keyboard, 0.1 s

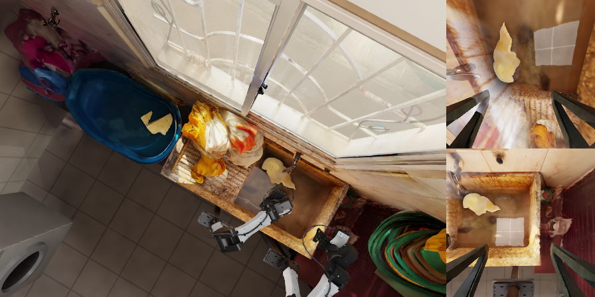R 521 1211 -348, 22 89 39, 87 0 -49, 97. L 279 1360 -174, 19 95 25, -59 32 -74, 98. Camera 1678, 0 100 7, 100 0 0

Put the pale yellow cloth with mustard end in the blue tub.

L> d6 f4 s2 e1 j1
